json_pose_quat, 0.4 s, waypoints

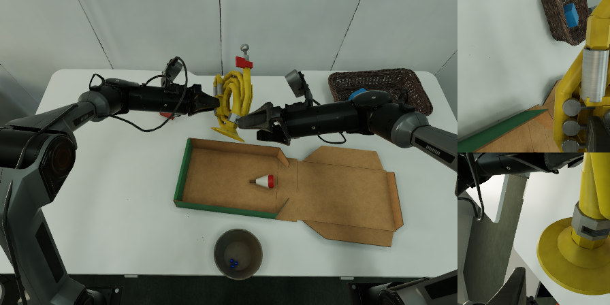R 331 -43 255, 14 90 -42, 26 -44 -86, 97. L 443 50 202, 21 -89 -41, -26 -46 85, 14. Camera -1 17 750, 49 -1 -87, -2 -100 0
{"right": {"position": [0.331, -0.043, 0.255], "rotation": [0.523, -0.839, -0.074, -0.129], "gripper": 0.097}, "left": {"position": [0.443, 0.050, 0.202], "rotation": [0.519, 0.838, -0.054, 0.161], "gripper": 0.014}}

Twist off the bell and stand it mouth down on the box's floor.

{"right": {"position": [0.337, 0.010, 0.231], "rotation": [0.528, -0.837, -0.073, -0.126], "gripper": 0.098}, "left": {"gripper": 0.000}}
